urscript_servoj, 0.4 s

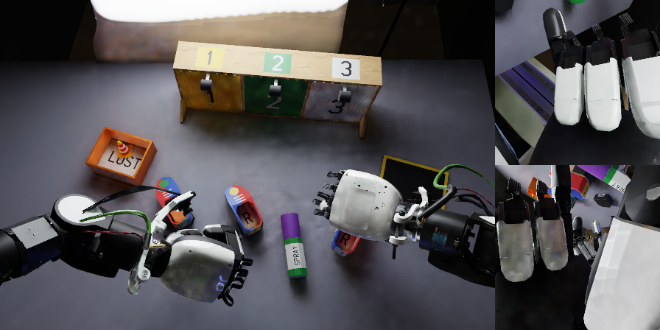R joints -36 -46 42 -50 17 -52, 371 -125 84, -11 16 -98, -42 -90 -10, 62, tips 38 115 70, 42 28 76, 22 73 5, 37 71 -9, 48 71 -25. L joints 43 -48 52 86 -56 57, 306 102 80, -3 -2 -100, -43 -90 3, 57, tips 43 -113 73, 43 -31 76, 22 -72 11, 34 -72 -3, 47 -70 -18. Camera 173 51 726, 40 1 -92, 2 -100 0
servoj([-0.6358, -0.8053, 0.7348, -0.8786, 0.3038, -0.9031]) # right
rq_move(84) # right
set_thumb([0.038, 0.115, 0.070]) # right
set_index([0.042, 0.028, 0.076]) # right
set_middle([0.022, 0.073, 0.005]) # right
set_ring([0.037, 0.071, -0.009]) # right
set_little([0.048, 0.071, -0.025]) # right
servoj([0.7445, -0.8385, 0.9012, 1.5085, -0.9830, 0.9872]) # left
rq_move(100) # left
set_thumb([0.043, -0.113, 0.073]) # left
set_index([0.043, -0.031, 0.076]) # left
set_middle([0.022, -0.072, 0.011]) # left
set_ring([0.034, -0.072, -0.003]) # left
set_little([0.047, -0.070, -0.018]) # left

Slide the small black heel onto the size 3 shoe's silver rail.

servoj([-0.7139, -0.8621, 0.7601, -0.5894, 0.2296, -1.1810]) # right
rq_move(69) # right
set_index([0.042, 0.029, 0.076]) # right
servoj([0.8916, -0.9792, 0.9560, 1.4480, -0.9488, 1.2480]) # left
rq_move(85) # left
set_thumb([0.043, -0.113, 0.072]) # left
set_index([0.043, -0.032, 0.076]) # left
